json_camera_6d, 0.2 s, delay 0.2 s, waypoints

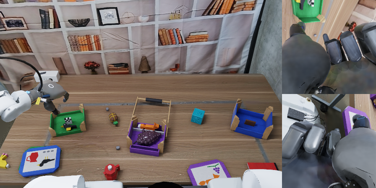R 301 410 934, -93 -12 35, -16 -73 -67, 42, tips -63 -138 232, -62 -192 232, -28 -136 138, -7 -141 132, 7 -152 120. L -352 52 1028, -20 49 85, 25 -81 53, 50, tips -70 137 222, -70 198 222, -32 148 126, -15 158 120, 5 162 111. Camera 963, -1 -73 -68
{"right": {"position": [0.301, 0.410, 0.934], "rotation": [-0.339, 0.675, -0.655, -0.159, -0.727, -0.668], "gripper": 0.042, "thumb": [-0.063, -0.138, 0.232], "index": [-0.062, -0.192, 0.232], "middle": [-0.028, -0.136, 0.138], "ring": [-0.007, -0.141, 0.132], "little": [0.007, -0.152, 0.120]}, "left": {"position": [-0.352, 0.052, 1.028], "rotation": [-0.947, -0.318, -0.045, 0.247, -0.811, 0.531], "gripper": 0.050, "thumb": [-0.070, 0.137, 0.222], "index": [-0.070, 0.198, 0.222], "middle": [-0.032, 0.148, 0.126], "ring": [-0.015, 0.158, 0.120], "little": [0.005, 0.162, 0.111]}}

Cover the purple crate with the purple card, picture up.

{"right": {"position": [0.304, 0.413, 0.942], "rotation": [-0.390, 0.654, -0.648, -0.149, -0.740, -0.656], "gripper": 0.041, "thumb": [-0.063, -0.138, 0.232], "index": [-0.062, -0.193, 0.232], "middle": [-0.028, -0.136, 0.138], "ring": [-0.007, -0.141, 0.132], "little": [0.007, -0.152, 0.120]}, "left": {"position": [-0.352, 0.052, 1.028], "rotation": [-0.943, -0.329, -0.037, 0.261, -0.807, 0.530], "gripper": 0.052, "thumb": [-0.070, 0.137, 0.222], "index": [-0.069, 0.197, 0.222], "middle": [-0.032, 0.148, 0.125], "ring": [-0.015, 0.158, 0.120], "little": [0.005, 0.162, 0.111]}}
